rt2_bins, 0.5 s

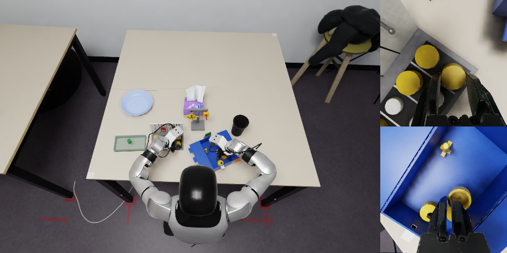R 299 -114 50, 17 28 -94, 88 -48 1, 3. L 355 101 29, 34 -45 -83, -79 -61 1, 29. Camera -117 40 1077, 48 0 -87, 2 -100 1

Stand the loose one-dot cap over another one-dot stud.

0 128 128 139 128 128 128 255 128 128 128 128 128 128 255
